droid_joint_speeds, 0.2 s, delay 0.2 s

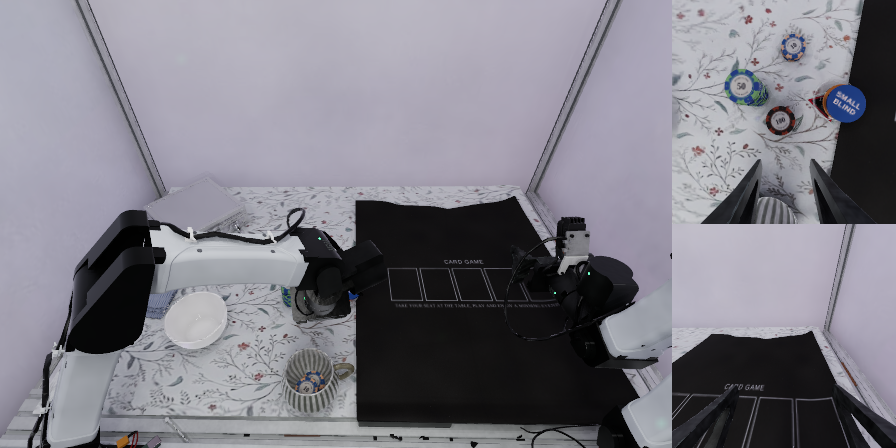R joints -3 91 13 71 -6 0, 378 -397 129, 99 7 -14, 6 -100 -2, 95. L joints -63 121 96 -58 -27 -71, 266 56 80, 43 13 -89, 19 -98 -4, 47. Camera -153 1 680, 74 3 -67, 2 -100 -2

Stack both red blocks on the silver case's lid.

[0.00, 0.00, 0.00, 0.00, 0.00, 0.00, 0.00, 0.03, 0.13, 0.14, -0.08, -0.06, -0.27, 0.51]
